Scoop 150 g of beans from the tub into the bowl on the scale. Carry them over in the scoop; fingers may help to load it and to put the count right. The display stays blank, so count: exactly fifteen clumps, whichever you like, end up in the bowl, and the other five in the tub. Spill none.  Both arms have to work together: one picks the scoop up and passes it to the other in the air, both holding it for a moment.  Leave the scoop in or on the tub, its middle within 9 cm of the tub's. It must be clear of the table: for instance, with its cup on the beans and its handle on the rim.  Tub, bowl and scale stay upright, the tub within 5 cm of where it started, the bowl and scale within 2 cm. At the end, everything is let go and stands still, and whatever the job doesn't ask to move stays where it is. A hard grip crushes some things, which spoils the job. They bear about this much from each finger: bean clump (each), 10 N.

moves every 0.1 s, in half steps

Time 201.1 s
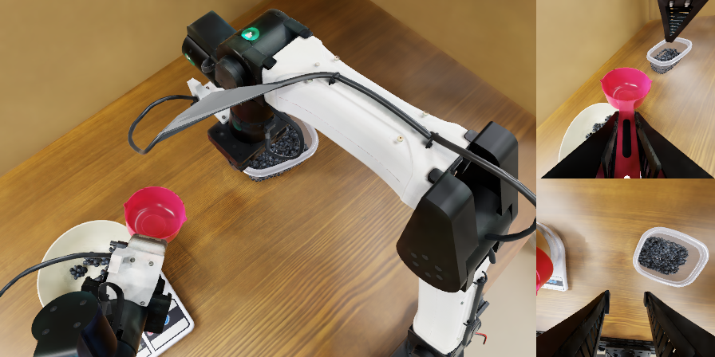C564 R488640329485599503566508574040 L459641295501547588594528484019

R447478413497456506500 L604564525513530436490
R463480434497466506500 L586546513505524447490
R481482461500478506500 L551516503501516466490
R491482478502486504500 L528500502499508480490
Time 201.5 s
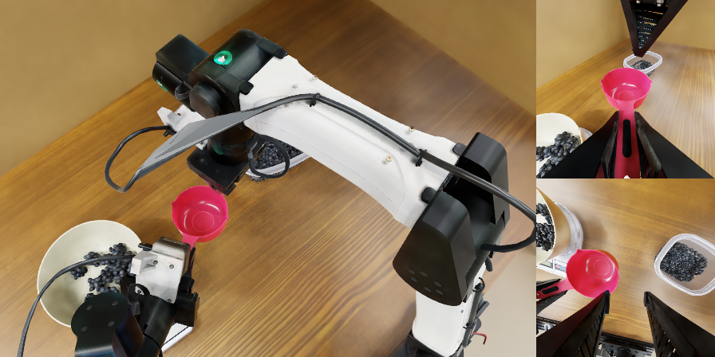C564 R483640321484599499555510583040 L470649298520541589596507474019

R495482482502490504500 L514494499499504489490
R496482483502492504500 L510494501501504493490
R496482483502492504500 L507494501501502496490
R496482483502492504500 L506494500
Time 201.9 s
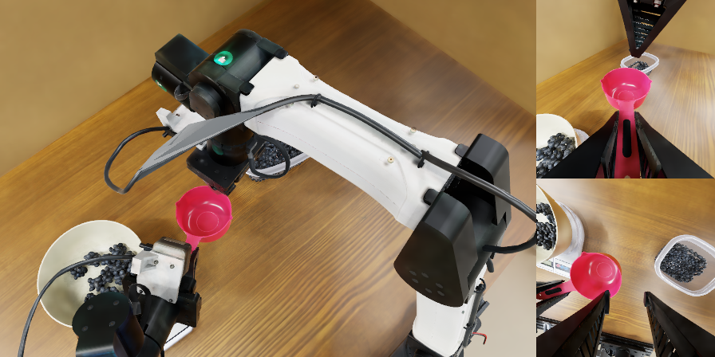C564 R483639321484599499554510584040 L471649298522541589596505473019

R497486486500494503500 L504496501
R498494490 L503496500
R498500496 L503496500
L501496501
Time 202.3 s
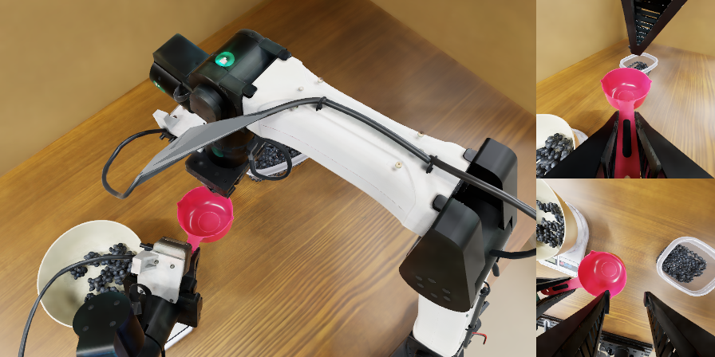C564 R482637319482598499551510585040 L471649298523541588596504473019

L500496500
L499496501
L499496501
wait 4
R496516502
R492528500499498501500
R489552501
R493576496496496496500
R500580492493496493500
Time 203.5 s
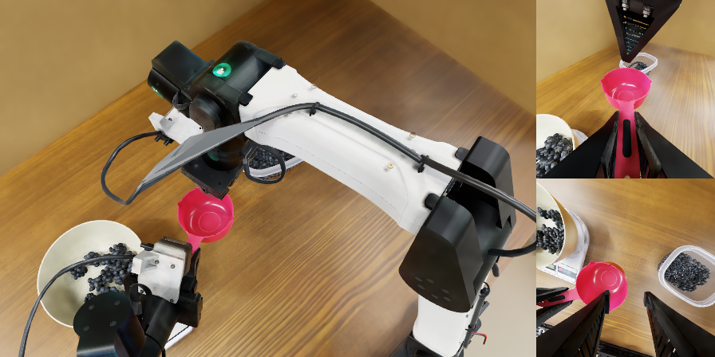C564 R479641320478598501550510586040 L472649298523541588596504473019

R502574491494498492500
R507560490492498490500
R509548490492500490500
R510542492494500492500
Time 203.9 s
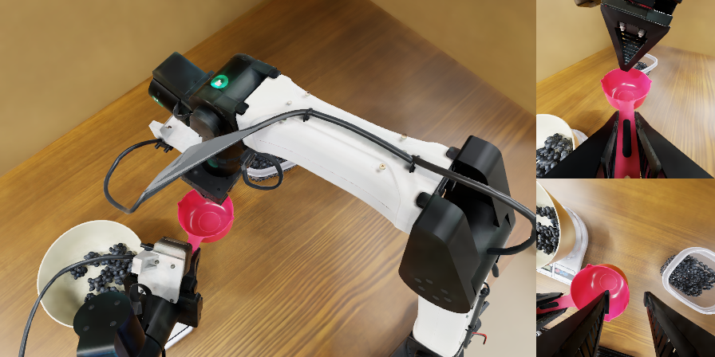C564 R478644320478597501549511586040 L472649298523541588596504473019

R511542494494500492500
R511540494492500490500
R510538492494500492500
R508532494494500492500
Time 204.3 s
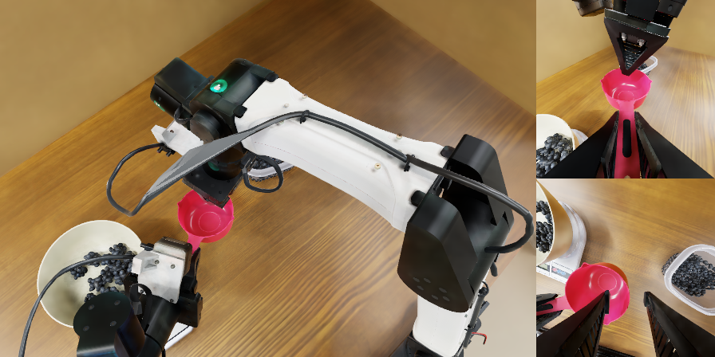C564 R479647319480598499549511586040 L472649298523541588596504473019

R506524497497500494500
R503512500
R501504501
hold
